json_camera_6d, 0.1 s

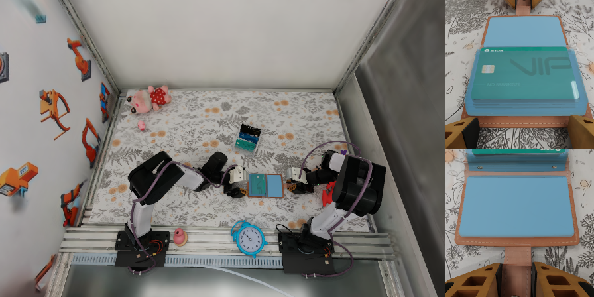R 283 156 977, -66 35 67, 4 -87 49, 22. L 97 149 984, 87 26 41, -3 87 -49, 66. Camera 946, -1 -48 -87
{"right": {"position": [0.283, 0.156, 0.977], "rotation": [-0.751, -0.346, -0.562, 0.036, -0.872, 0.488], "gripper": 0.022}, "left": {"position": [0.097, 0.149, 0.984], "rotation": [0.487, -0.418, -0.767, -0.027, 0.870, -0.492], "gripper": 0.066}}

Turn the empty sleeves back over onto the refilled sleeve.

{"right": {"position": [0.281, 0.150, 0.966], "rotation": [-0.793, -0.324, -0.516, 0.032, -0.868, 0.496], "gripper": 0.017}, "left": {"position": [0.097, 0.149, 0.984], "rotation": [0.488, -0.417, -0.767, -0.028, 0.871, -0.491], "gripper": 0.066}}
